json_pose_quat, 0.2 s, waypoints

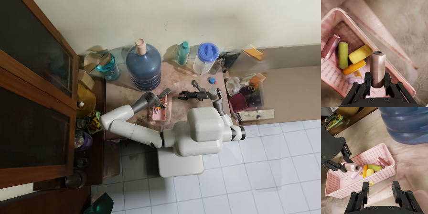R 363 20 149, 17 92 -35, 87 -31 -38, 39. L 296 163 111, 10 -29 -95, -75 -65 12, 20. Camera -104 215 1419, 29 -3 -96, -8 -100 0
{"right": {"position": [0.363, 0.020, 0.149], "rotation": [0.448, -0.726, -0.382, -0.355], "gripper": 0.039}, "left": {"position": [0.296, 0.163, 0.111], "rotation": [0.115, 0.901, -0.405, 0.105], "gripper": 0.020}}

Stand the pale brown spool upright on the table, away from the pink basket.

{"right": {"position": [0.364, 0.032, 0.146], "rotation": [0.548, -0.718, -0.287, -0.319]}, "left": {"position": [0.311, 0.152, 0.124], "rotation": [0.157, 0.901, -0.376, 0.148], "gripper": 0.011}}
